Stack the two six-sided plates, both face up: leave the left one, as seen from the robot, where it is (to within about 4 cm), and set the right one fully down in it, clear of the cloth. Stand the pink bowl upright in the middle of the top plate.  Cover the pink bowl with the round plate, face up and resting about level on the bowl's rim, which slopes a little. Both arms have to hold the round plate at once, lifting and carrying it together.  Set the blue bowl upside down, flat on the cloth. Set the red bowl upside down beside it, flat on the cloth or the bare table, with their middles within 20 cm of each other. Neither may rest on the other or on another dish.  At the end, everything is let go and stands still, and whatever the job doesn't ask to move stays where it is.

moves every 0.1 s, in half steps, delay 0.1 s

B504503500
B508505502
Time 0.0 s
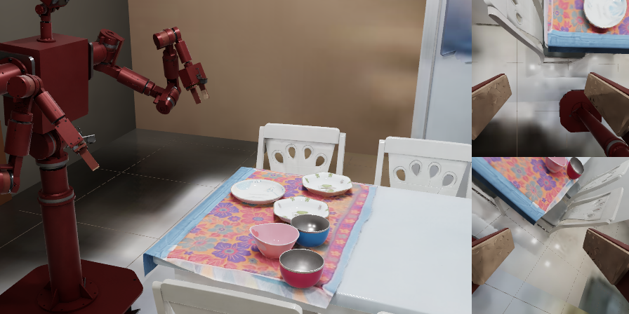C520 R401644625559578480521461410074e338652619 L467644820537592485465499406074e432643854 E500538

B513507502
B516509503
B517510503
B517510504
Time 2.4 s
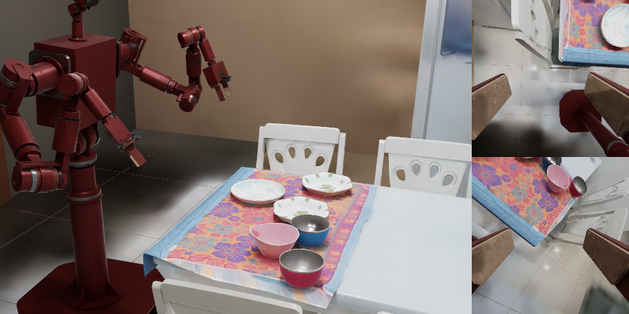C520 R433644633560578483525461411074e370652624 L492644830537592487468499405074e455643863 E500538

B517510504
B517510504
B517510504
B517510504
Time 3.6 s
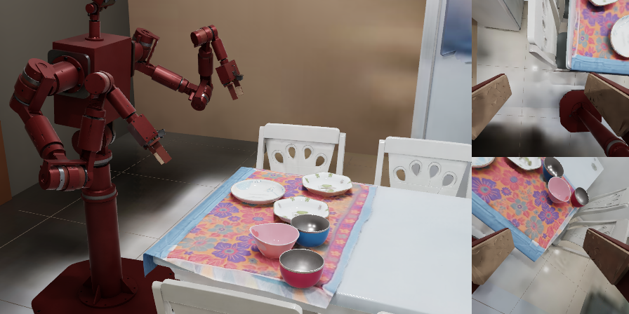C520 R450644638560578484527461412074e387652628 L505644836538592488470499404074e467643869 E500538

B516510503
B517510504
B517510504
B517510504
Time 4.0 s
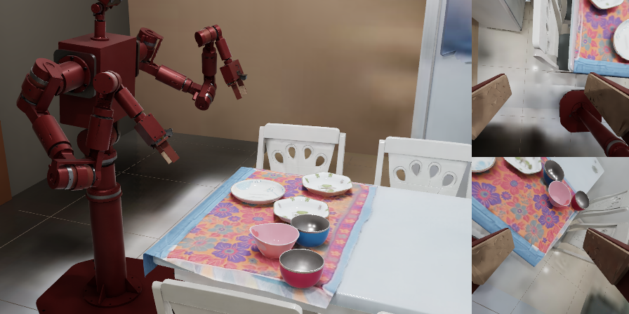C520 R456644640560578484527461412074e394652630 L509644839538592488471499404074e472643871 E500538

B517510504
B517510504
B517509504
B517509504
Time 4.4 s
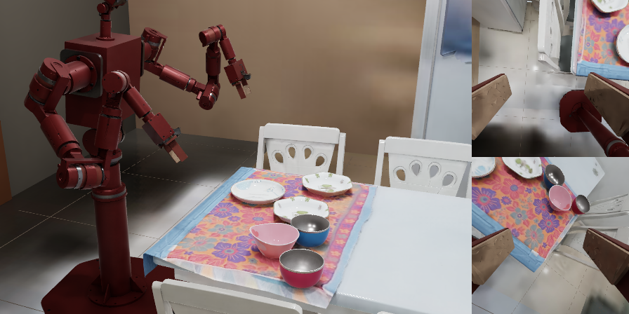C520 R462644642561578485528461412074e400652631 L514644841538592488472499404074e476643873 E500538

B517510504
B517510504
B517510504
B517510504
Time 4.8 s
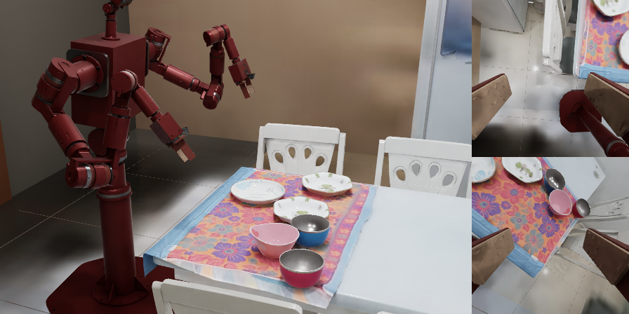C520 R467644644561578485529461412074e405652632 L517644843538592489473499404074e479643874 E500538

B517510504
B516510503
B516510504
B516510504
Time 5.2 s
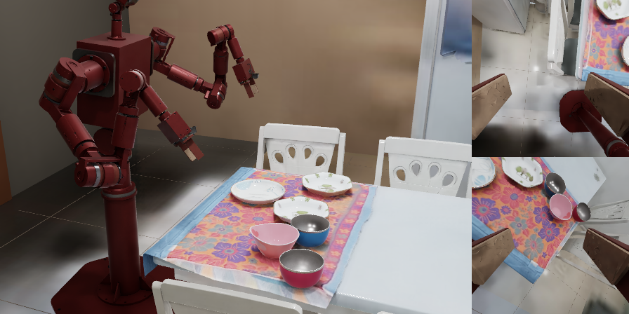C520 R473644646561578486529461413074e411652634 L522644846538592489473499404074e484643877 E500538

B517510504
B517510504
B517510503
B517509504
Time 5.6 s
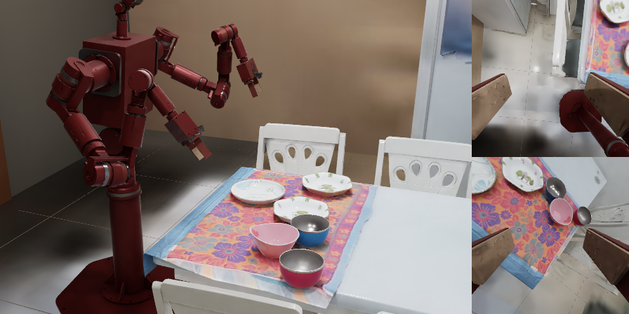C520 R479644648561578486530461413074e417652635 L526644848538592489474499403074e488643879 E500538

B517509504
B517509504
B517510504
B517510504
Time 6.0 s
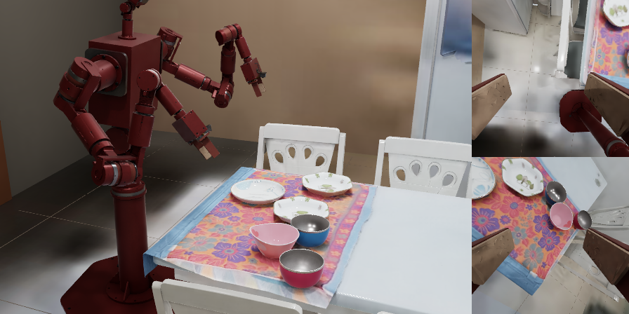C520 R485644650561578487531461413074e423652637 L530644850538592489475499403074e492643881 E500538

B517510504
B517510503
B517510504
B517510504
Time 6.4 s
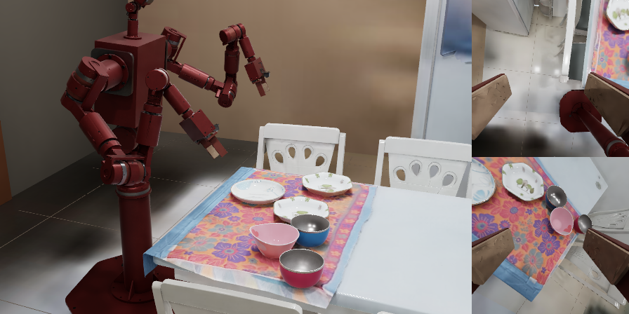C520 R490644652561578487531461413074e429652638 L535644852538592490475499403074e496643883 E500538

B517510504
B517510504
B517510504
B517510504
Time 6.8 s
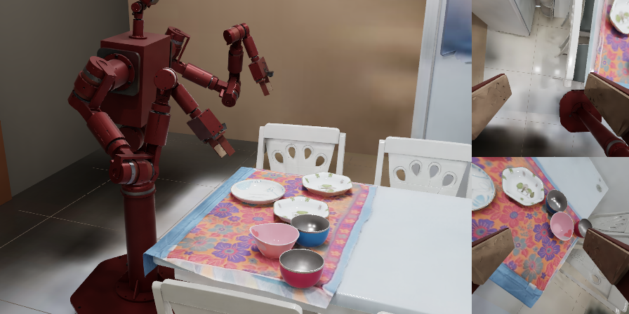C520 R496644654561578488532461414074e434652640 L539644855538592490476499403074e500643885 E500538

B517510504
B517510503
B517510503
B517510504
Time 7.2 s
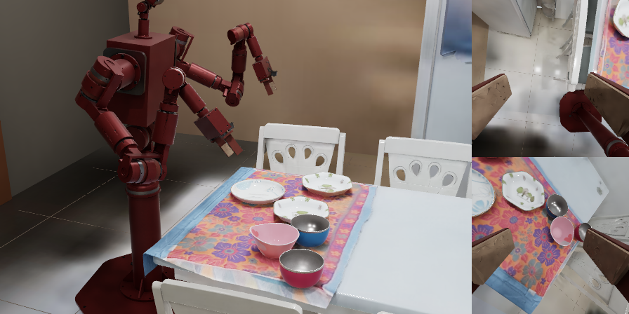C520 R502644656561578488533461414074e440652642 L543644857538592490477499403074e504643887 E500538

B517509504
B516509504
B516509504
B516510504
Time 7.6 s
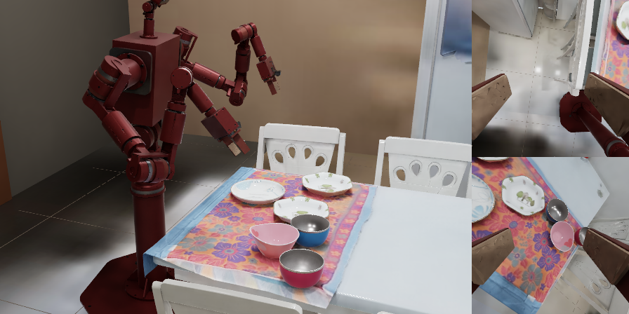C520 R507644658561578488533461414074e446652643 L547644860538592491478499403074e508643889 E500538

B517510504
B517510504
B517510504
B513507503
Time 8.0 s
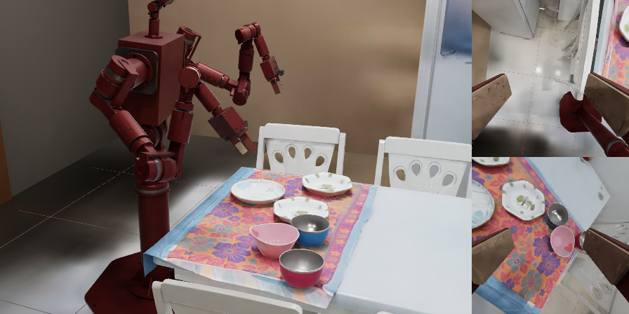C520 R513644661561578489534461414074e451652645 L551644862538592491478499402074e511643891 E500538

B508505502
B504503501
hold
hold
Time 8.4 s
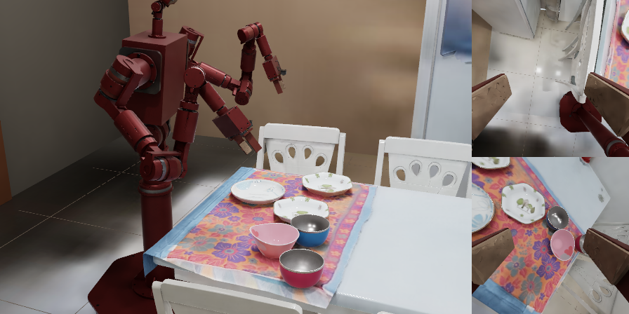C520 R516644662561578489534461414074e454652646 L553644864538592491479499402074e513643893 E497539

hold
E347576
E347576
E389534
E459503
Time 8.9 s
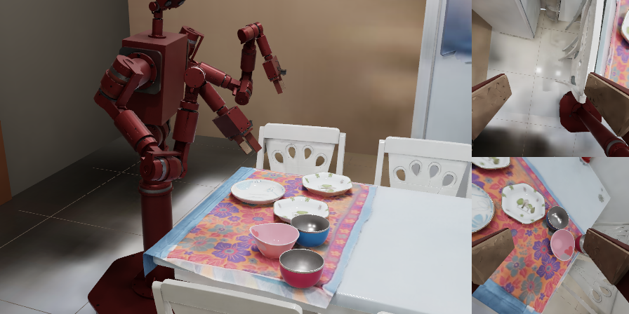C520 R516644662561578489534461414074e455652646 L553644864538592491479499402074e513643893 E478552

E494500
hold
hold
R502514506494494500500
R505524512492490500500
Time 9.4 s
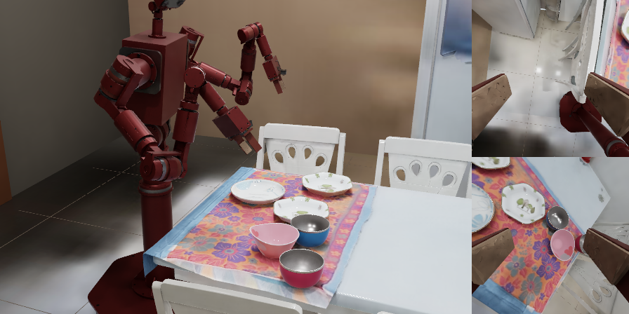C520 R516644662561578489534461414074e455652646 L553644864538592491479499402074e513643893 E469553

R510554526482478498492
R515578538472468496492
R515604551463458498488
R518616556459452496490
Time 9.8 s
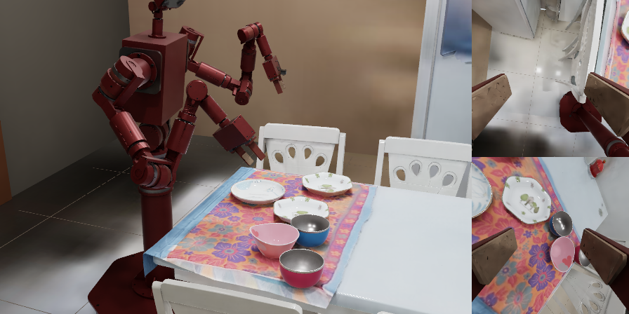C520 R519657669566575489549447431064e443660646 L553644864538592491479499402074e513643893 E469553

R519622558459450496487
R519622558456450496490
R517606552462458496490
R514592546468464497492
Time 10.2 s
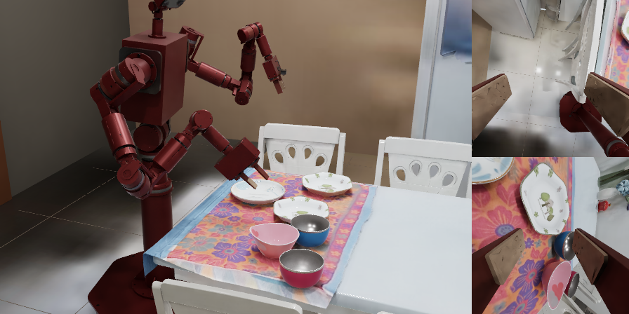C520 R524681682572569492565429472048e427667645 L553644864538592491479499402074e513643893 E469553

R509562532479474497495
R504538520487484501500
R504516507494494500500
R500504500e493506507
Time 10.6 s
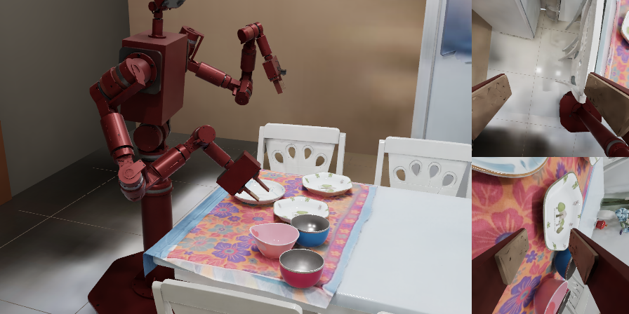C520 R526693687574567494567426494041e423668644 L553644864538592491479499402074e513643893 E469553

Re493506507
hold
hold
hold
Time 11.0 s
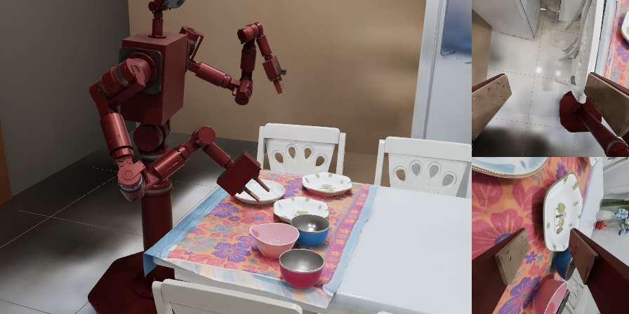C520 R526693687574567494566426494041e423669645 L553644864538592491479499402074e513643893 E469553

R509512498500500500493
R519524497500500500493
R530542495500500500486
R542554493500500500488
R541546495500500500494
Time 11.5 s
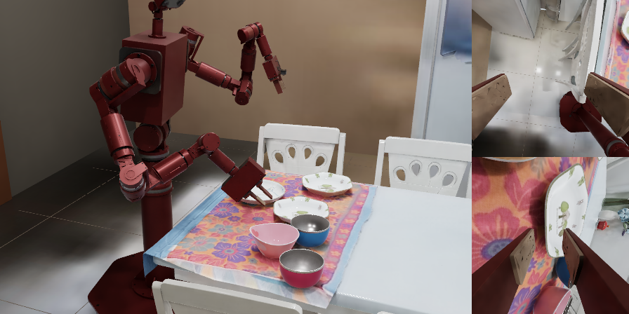C520 R531700686574567494566426494026e423669646 L553644864538592491479499402074e513643893 E469553

R537536497
R528526499
R523520499
R511510501500500500478
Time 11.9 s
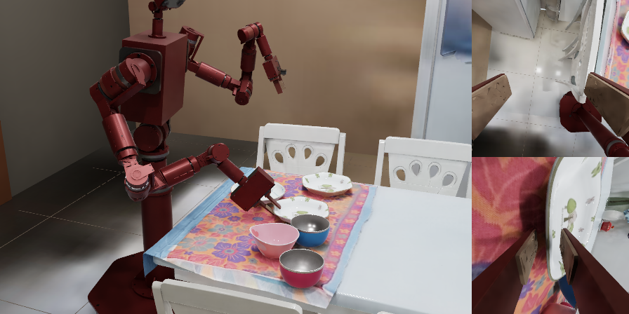C520 R538707685574567494566426493022e426670649 L553644864538592491479499402074e513643893 E469553

R503502500500500500478
hold
hold
hold
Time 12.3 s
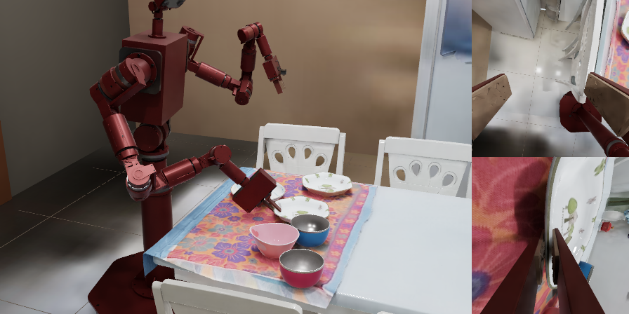C520 R539707685574567494566425494005e427670649 L553644864538592491479499402074e513643893 E469553

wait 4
R499492499
R499486499
R500468500
R501452501
R503446500
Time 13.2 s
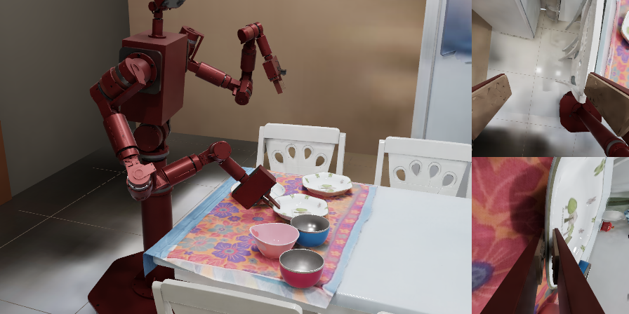C520 R538705686574568494567426493005e428670649 L553644864538592491479499402074e513643893 E469553

R501446499
R501460499
R500474500
R500488500
